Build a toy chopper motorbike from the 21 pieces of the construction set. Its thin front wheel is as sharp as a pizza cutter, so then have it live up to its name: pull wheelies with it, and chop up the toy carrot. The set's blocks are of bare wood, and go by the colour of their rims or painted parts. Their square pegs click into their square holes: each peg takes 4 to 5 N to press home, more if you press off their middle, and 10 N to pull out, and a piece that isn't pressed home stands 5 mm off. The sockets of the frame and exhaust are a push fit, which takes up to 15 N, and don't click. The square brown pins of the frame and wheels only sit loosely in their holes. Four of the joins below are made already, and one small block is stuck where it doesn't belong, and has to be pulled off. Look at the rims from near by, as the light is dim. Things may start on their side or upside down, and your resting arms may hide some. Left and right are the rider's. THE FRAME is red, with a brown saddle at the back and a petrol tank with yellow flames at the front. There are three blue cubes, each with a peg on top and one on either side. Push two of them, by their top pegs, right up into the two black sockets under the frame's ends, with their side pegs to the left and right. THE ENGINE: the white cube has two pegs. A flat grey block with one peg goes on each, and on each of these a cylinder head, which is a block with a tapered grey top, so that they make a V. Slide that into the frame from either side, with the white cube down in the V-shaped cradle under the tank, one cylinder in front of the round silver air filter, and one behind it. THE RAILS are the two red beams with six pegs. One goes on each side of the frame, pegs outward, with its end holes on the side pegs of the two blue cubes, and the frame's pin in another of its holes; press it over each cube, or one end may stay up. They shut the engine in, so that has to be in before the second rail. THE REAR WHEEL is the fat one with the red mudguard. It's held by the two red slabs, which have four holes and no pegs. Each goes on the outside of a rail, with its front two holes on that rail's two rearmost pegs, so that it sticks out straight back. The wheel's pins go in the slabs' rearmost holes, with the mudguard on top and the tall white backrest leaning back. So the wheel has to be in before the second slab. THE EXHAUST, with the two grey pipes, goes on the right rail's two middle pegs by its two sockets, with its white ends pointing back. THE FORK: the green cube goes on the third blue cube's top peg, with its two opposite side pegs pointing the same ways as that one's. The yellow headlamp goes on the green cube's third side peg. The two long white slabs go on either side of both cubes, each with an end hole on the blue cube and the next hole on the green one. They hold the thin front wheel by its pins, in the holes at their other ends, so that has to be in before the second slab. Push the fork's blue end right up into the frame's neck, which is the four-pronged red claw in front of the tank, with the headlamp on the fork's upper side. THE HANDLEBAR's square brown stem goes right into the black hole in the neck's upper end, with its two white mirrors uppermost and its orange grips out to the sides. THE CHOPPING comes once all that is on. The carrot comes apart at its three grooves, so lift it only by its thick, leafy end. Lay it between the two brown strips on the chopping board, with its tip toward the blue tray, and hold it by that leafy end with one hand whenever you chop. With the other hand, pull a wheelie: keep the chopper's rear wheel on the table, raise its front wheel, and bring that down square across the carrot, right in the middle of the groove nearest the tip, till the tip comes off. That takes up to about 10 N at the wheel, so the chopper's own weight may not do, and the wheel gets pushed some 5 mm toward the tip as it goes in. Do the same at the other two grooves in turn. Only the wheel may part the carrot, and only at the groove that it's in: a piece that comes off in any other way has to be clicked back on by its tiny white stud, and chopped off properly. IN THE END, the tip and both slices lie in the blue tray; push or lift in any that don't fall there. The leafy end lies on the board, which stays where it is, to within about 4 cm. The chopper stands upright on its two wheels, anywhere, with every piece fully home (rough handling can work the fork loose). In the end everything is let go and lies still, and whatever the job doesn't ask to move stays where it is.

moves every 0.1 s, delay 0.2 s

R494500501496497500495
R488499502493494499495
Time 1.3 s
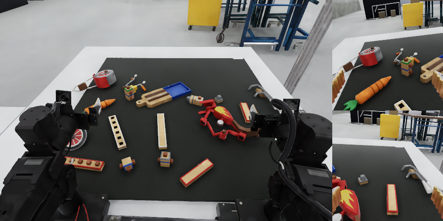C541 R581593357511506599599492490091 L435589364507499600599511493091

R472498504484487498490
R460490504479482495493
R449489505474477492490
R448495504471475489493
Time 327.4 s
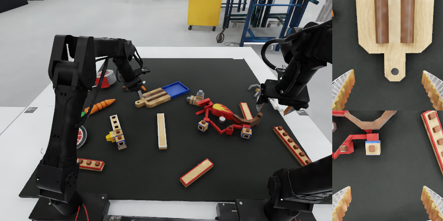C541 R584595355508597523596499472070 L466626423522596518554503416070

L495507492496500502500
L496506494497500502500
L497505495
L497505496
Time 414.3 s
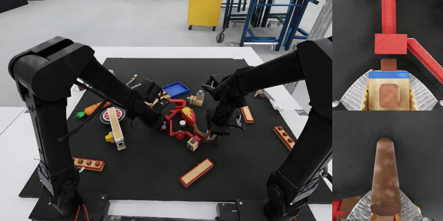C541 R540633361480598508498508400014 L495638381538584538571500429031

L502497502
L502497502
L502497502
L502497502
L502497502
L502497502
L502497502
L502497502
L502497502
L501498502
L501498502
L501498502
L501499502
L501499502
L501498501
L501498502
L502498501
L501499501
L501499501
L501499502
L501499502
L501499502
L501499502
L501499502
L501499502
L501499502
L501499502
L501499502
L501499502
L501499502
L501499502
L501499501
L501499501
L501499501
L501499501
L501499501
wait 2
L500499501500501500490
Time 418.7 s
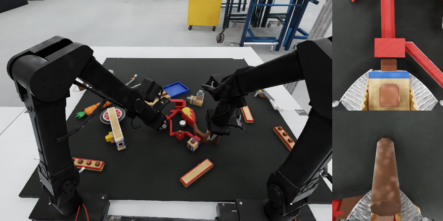C541 R540633361480598508498508400014 L496637382539583539570501429031

hold
hold
L499501499
L499501499
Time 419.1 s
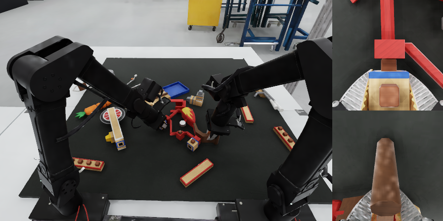C541 R540633361480598508498508400014 L496637382539583540570501428031

L500501498
L500502498
L500501498
L499502499
L499502499
L499502499
L499501499
L499501499
L499502499
L499502498
L499502498
L499502498
L499502498
L499502498
L499502498
L499502498
L499502498
L499502498
L499502499
L499501499
L499501499
L500502498
L500502498
L499501498
L500501500
hold
L501501501
L502501502
L503499503500500500490
L505498505501500499490
L506496506
L507494508503500497490
L508492510504500497490
L509491511505500496490
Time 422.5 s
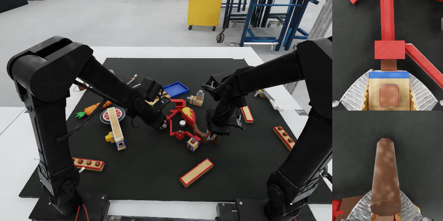C541 R540633361480598508498508400014 L496637382539583539570501428031

L511489513505500495490
L512487514506500495490
L513485516507500494490
L515483517508500493490
L516482518508500493490
L517480520509500492490
L519478521510500491490
L520476523511500491490
L520476523511500491490
L520476523511500491490
L520476523511500491490
L520476523511500491490
L519477522510500491490
L518480519510501491490
R500501495498497500490 L514486513507501493490
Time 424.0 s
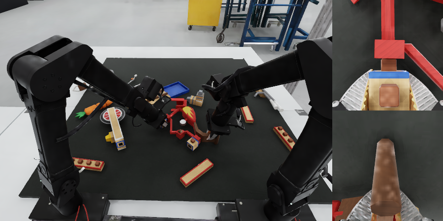C541 R540633362480597511496510401014 L498634384540581542570502429031

R498501493497496500490 L511490509506501494490
R498501492497496500490 L511490509505501494490
R498501492497496500490 L511490509505501494490
R498501492497496500490 L511490508505501495490
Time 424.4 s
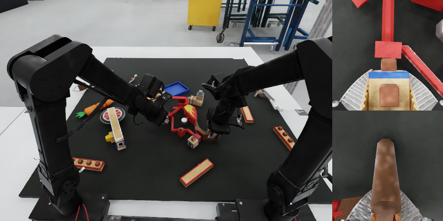C541 R541633363481597511495511401014 L499633386541580543570502429031

R498501492497496500490 L511490508505501495490
R498501492497496500490 L510490508505501495490
R498501492497496500490 L510491508505501495490
R498501492497496500490 L510491508505501495490
R498501492497496500490 L510491508505501495490
R498501492497496500490 L510491508505501495490
R498501492497496500490 L510491508505501495490
R498501492497496500490 L510491508505501495490
R498501492497496500490 L509492507505501495490
R498501492497496500490 L508492506504501495490
R498501492497496500490 L506494503503501496490
R498501492497496500490 L503496501502501497490
R498501492497496500490 L501499498501501498490
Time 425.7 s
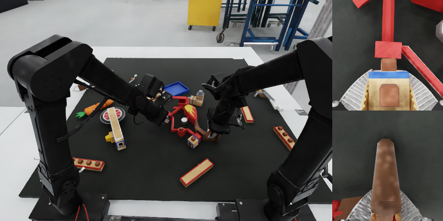C541 R541633363481597512494511401014 L499633386542580544570503429031

R498501492497496500490 L498501495500501499490
R498501492497496500490 L496503492499500500490
R498501492497496500490 L493506489498500501490
R498501492497496500490 L491508487497500501490
R498501492497496500490 L489509485496500502490
R498501492497496500490 L488510484496500502490
R498501492497496500490 L486511482494500503490
R498501492497496500490 L484513480494500504490
R498501492497496500490 L484514479493500505490
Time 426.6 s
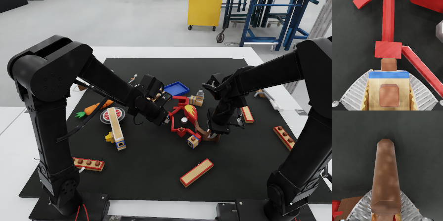C541 R541633363481597511494511401014 L499633386542579544570503429031

R498501492497496500490 L483514479493500505490
R498501492497496500490 L482515478492500505490
R498501492497496500490 L483515478492500505490
R498501492497497500490 L483515479492500505490
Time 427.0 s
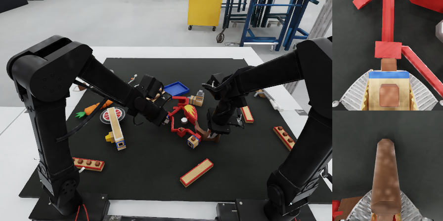C541 R541633363481597511495511401014 L499633386542579545570503429031

R498501492497497500490 L483515479492500505490
R498501492497497500490 L483515479492500505490
R498501492497497500490 L483515479492500505490
R498501492497497500490 L483515479492500505490
R498501492497497500490 L483515479492500505490
R499501492497498500490 L485514481493500505490
R499501492497500500490 L487514484493500505490
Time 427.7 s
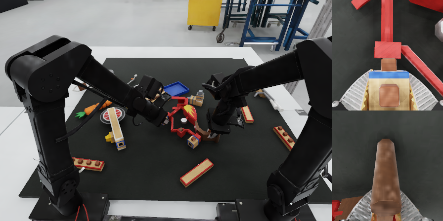C541 R541633363481597511497511401014 L498633385542579544570502429031

R500501493496501500490 L489512487494500505490
R500501493496502500490 L490512488494500505490
R500501493497502500490 L490511488494500505490
R500501493497502500490 L490511489494500504490
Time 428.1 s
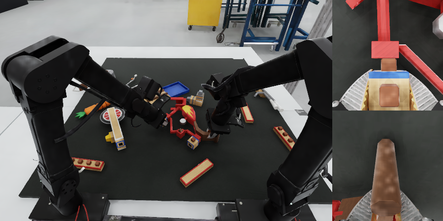C541 R540633363481597511500511401014 L497634383542580543570502428031

R500501493497502500490 L490511489494499504490
R500501493497502500490 L490511489494500504490
R500501493496502500490 L491511488494500505490
R500501493497502500490 L491511488494500505490
R500501493497502500490 L491511489494500505490
R500501493497502500490 L490511489494499504490
R501501493497502500490 L490511490495499504490
R501501493497502500490 L490511489495500504490
R501501493497502500490 L490511490495500504490
R501501494497502500490 L491510490495500504490
R501501494497502500490 L492509491495500504490
R501501494497502500490 L492509491495499504490
R501501494497503500490 L491509491495499504490
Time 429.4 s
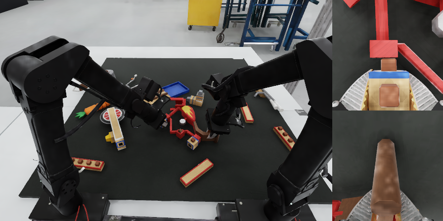C541 R540633362481598511501511401014 L497635382542580542569501428031

R501501494497502500490 L491509491495499504490
R501501494497503500490 L491509491495499504490
R501501494497503500490 L491509491495500504490
R501501494497503500490 L491509491495500504490
R501501494497503500490 L491509491495499504490
R501501494497503500490 L491509491495499504490
R501501494497502500490 L491509491495499504490
R501501495497502500490 L491509491495500504490
R501501495497502500490 L491509491495500504490
R501501494497502500490 L492509494496499504490
R501501495497502500490 L493508496496499504490
R501501494497502500490 L493508499496498504490
R501501495497502500490 L494507501496498504490
R501501495497502500490 L494507501496498504490
R501501495497502500490 L494507501496498504490
R501501495497502500490 L494507501496498504490
R501501495497502500490 L494508501496498504490
R501501495497502500490 L494508501496498504490
